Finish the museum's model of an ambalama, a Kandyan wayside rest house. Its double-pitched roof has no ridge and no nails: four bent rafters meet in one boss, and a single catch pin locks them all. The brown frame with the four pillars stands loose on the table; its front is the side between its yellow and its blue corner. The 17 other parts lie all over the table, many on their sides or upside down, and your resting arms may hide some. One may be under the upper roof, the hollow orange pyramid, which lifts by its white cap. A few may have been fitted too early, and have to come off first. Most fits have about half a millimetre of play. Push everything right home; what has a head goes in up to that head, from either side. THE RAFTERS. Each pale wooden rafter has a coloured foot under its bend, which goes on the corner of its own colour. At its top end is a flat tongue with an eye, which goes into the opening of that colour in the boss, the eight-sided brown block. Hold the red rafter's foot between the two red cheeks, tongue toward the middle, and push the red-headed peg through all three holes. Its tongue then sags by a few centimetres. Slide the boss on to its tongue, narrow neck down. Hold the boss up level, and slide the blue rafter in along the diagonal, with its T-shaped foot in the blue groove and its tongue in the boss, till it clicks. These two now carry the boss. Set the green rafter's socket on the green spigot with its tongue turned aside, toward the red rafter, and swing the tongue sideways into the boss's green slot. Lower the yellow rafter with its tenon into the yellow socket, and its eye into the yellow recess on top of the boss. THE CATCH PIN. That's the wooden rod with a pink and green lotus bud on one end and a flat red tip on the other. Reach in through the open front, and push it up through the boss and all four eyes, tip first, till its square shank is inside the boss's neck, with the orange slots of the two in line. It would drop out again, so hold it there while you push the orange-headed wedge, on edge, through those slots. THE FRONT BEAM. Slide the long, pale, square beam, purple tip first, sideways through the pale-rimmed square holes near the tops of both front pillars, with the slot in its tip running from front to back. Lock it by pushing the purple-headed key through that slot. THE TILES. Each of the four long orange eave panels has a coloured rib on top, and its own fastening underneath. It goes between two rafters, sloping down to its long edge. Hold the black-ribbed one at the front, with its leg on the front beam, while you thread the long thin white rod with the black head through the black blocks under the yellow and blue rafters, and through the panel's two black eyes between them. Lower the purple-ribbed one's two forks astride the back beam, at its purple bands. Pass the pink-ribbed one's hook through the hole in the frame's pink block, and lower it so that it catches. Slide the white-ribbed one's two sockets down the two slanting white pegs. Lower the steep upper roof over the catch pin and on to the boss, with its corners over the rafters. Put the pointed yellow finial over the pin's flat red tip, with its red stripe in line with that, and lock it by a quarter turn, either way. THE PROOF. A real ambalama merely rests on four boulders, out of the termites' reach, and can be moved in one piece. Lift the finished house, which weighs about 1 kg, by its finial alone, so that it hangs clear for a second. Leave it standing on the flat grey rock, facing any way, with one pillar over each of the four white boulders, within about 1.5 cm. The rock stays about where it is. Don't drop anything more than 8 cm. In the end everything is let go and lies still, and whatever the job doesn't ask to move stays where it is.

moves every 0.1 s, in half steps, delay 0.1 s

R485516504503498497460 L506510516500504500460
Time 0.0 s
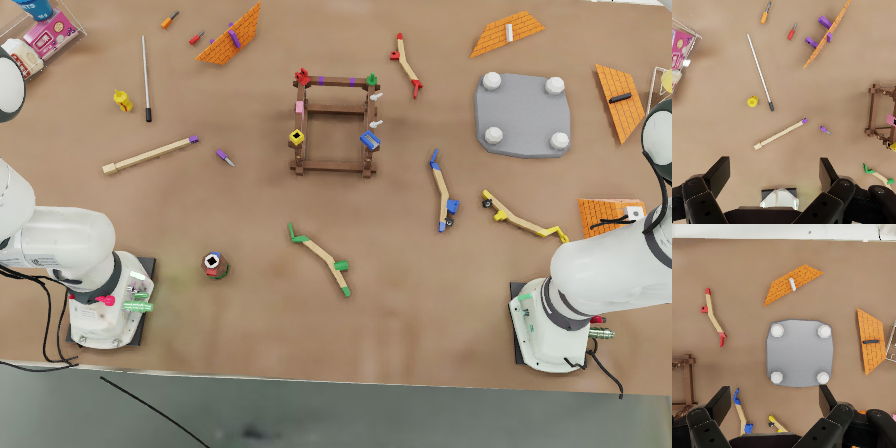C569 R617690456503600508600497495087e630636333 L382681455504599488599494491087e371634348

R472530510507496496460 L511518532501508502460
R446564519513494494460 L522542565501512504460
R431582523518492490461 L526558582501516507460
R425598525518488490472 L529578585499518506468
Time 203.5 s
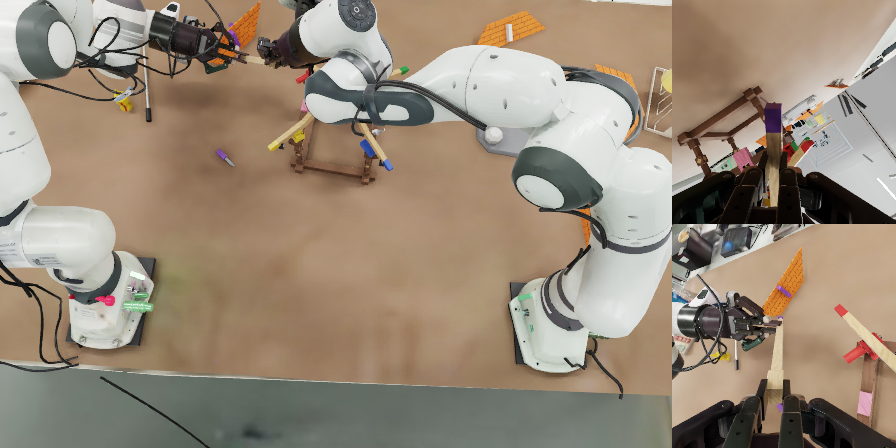C569 R466731434451579535586551505018e587653339 L447761460594531488527447580013e372657382

L500500500500500500514
L500500500500500500507
R505500503
hold
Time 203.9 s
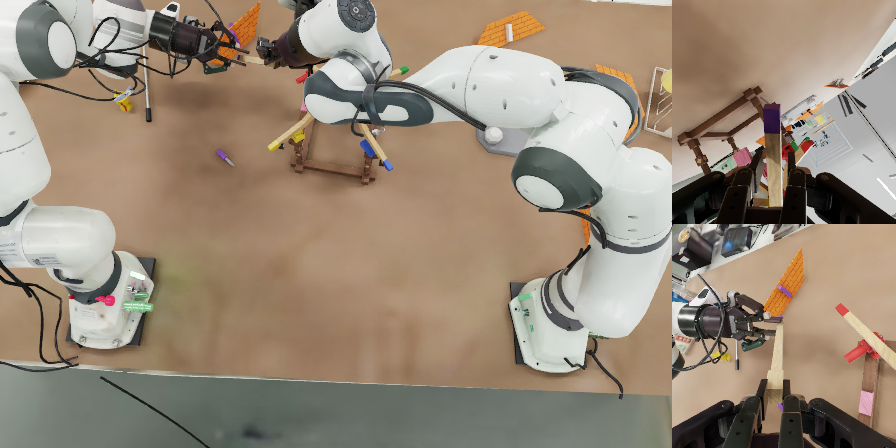C569 R466730434450579535586551505018e587653339 L447761460594531488527447580027e372657382

hold
hold
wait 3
L480494501
L460488505
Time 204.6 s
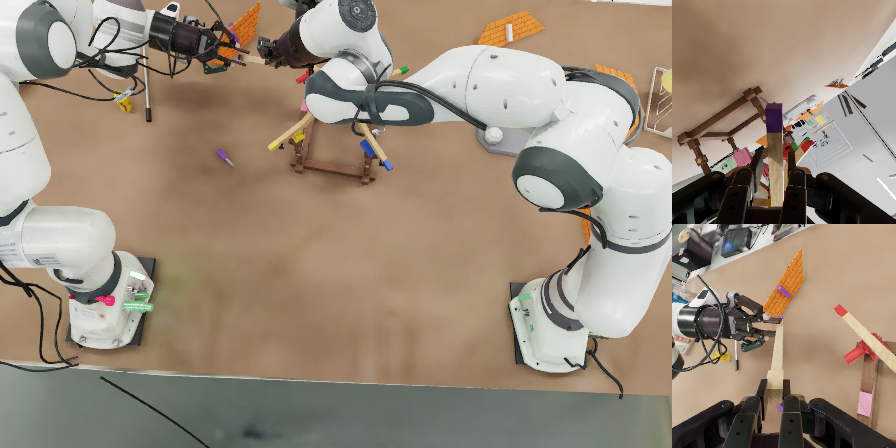C569 R466730434451579536586551505018e587653339 L447761460594531488527447580027e372657382

L434478505
L426474504
L437478505
L451484504
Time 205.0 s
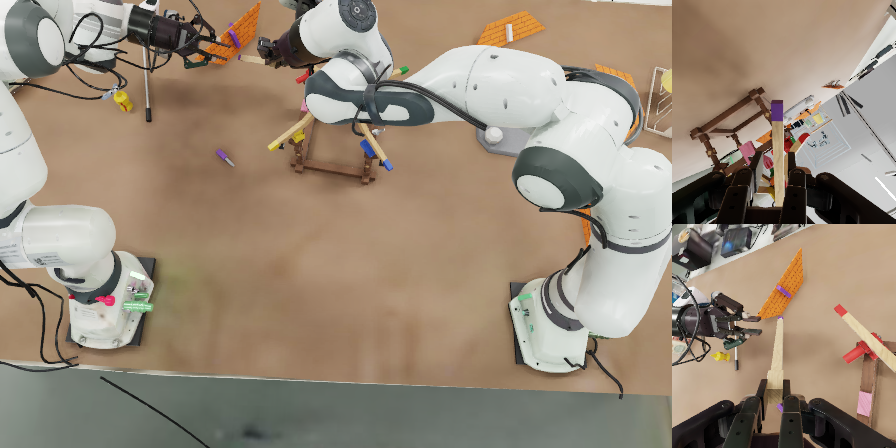C569 R467731434451579536586551505018e587653339 L434757462594531489527446580027e367655381

L477494501
L493498498
hold
hold
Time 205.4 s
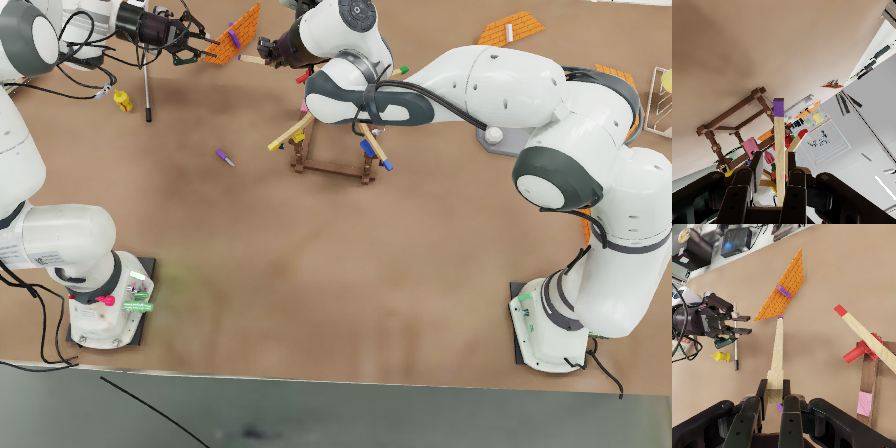C569 R467730434451579536586551505018e587653339 L430755462594531488527447580027e366655380

hold
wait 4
R508488504
R519476508500498503490
R548456517499498506490
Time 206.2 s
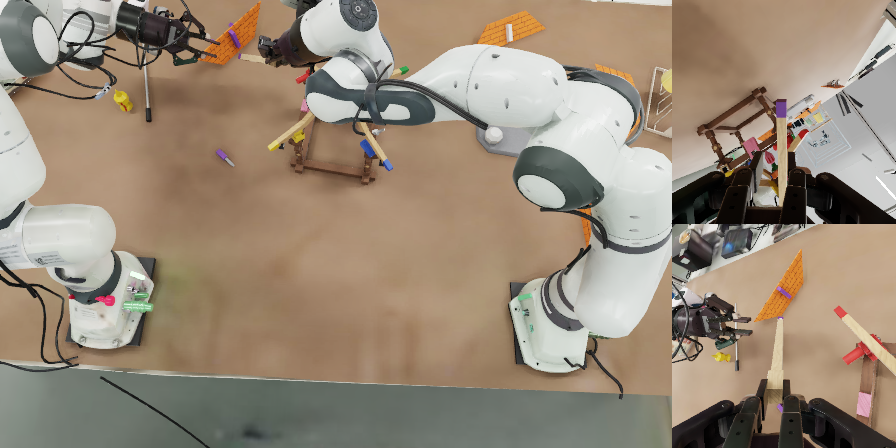C569 R467729435450579536586552506018e589652339 L430755462594531488527447580027e366655380

R569446524496496508490
R594452529496496511490 L520498496505506503500
R605466527496494511490 L541494493511510507500
R617482523496494511490 L581492482523520512500
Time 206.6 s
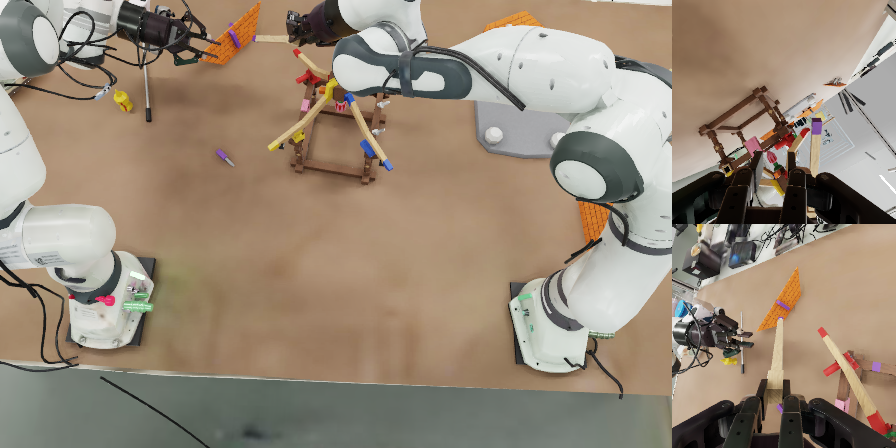C569 R480719440446577534583556506018e599646339 L430755462594531487529446579027e366654380

R615482517496494511490 L602492473531528516500
R616488506496494514490 L604492466534532519500
R614494500494494515490 L591492466536532519500
R616500490496492517490 L573494463538534518500
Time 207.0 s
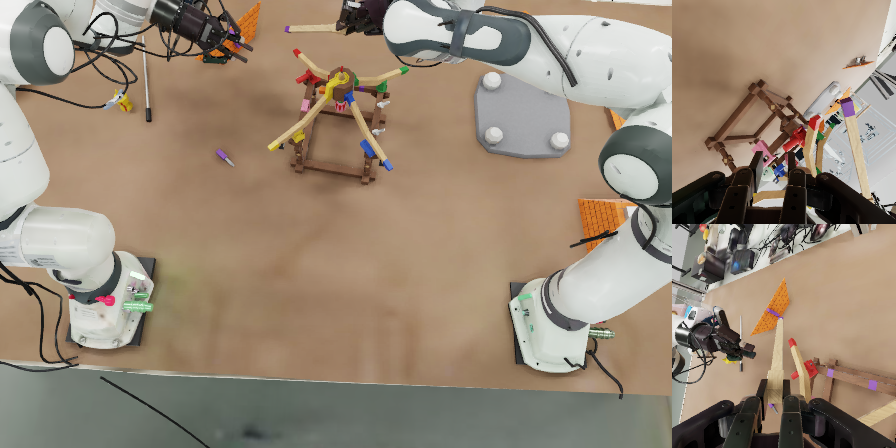C569 R509715445438572530577563508018e613638333 L453752455585547476552434554027e376650376

R616498487497492518490 L566496461539534519500
R617496476495492519490 L556494461538534521500
R618498468496494517490 L549492462536534519500
R615496457496494517490 L539492463536534519500
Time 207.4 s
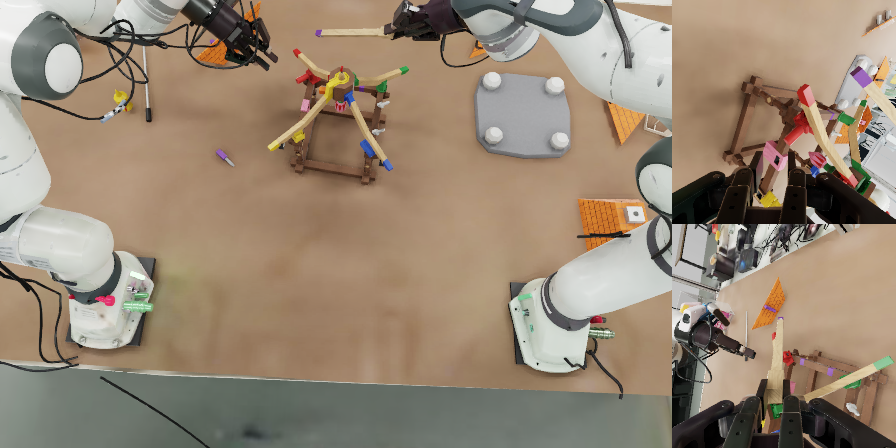C569 R535716442428565524569572509018e623634323 L466750447570566471571432518027e383646368

R611496450496494517490 L534494462538532518500
R607496441495492519490 L528490456539534519500
R604496438497492521490 L524488454538534521500
R597496426495492522490 L520488452536534519500
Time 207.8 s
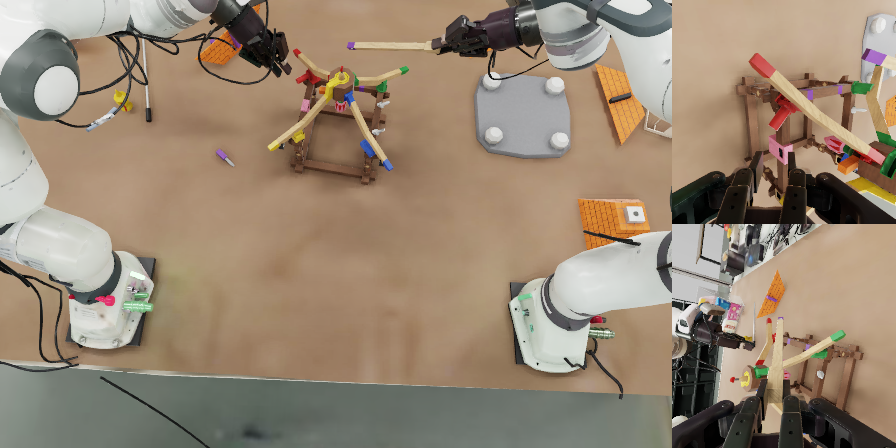C569 R556715432421559519561579509018e631632312 L473748439555580476579441484027e386641361

R592494419495492522490e517502439 L519490451538534518500
R584494410495490522490e513504440 L516490440538534518500
R582496404495490522490 L514486435539532519500
R568494397493488526490 L510486424539532519500
